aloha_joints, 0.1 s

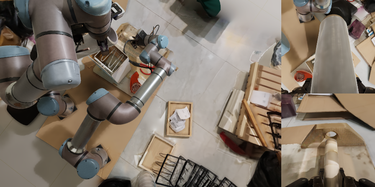R joints 108 -28 45 -99 -45 86, 685 337 61, -32 63 -71, 93 36 -9, 30. L joints 68 -76 34 -38 -83 -3, 477 209 581, -9 17 -98, 33 94 13, 79. Camera 453 -96 1204, 5 7 -100, 82 -57 0
[1.186, -1.335, 0.587, -0.668, -1.444, -0.051, 0.90, 1.885, -0.488, 0.784, -1.722, -0.789, 1.506, 0.34]

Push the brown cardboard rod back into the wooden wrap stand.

[1.186, -1.335, 0.587, -0.668, -1.444, -0.051, 0.43, 1.889, -0.493, 0.781, -1.724, -0.787, 1.511, 0.00]
